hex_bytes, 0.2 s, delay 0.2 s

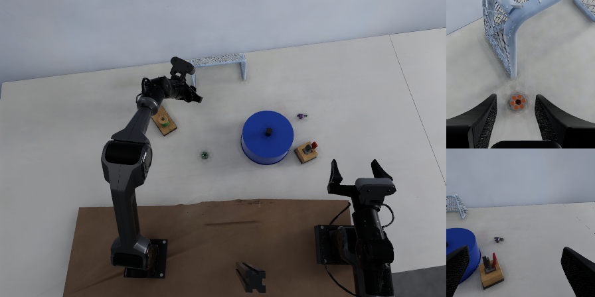R 341 779 221, 1 27 96, 100 1 -1, 100. L -135 940 545, 25 85 47, 88 0 -48, 43. Camera 991, -1 95 33, 100 1 0

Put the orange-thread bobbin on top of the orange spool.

8008008008008008000007D27FE86D7F57F47FC91C
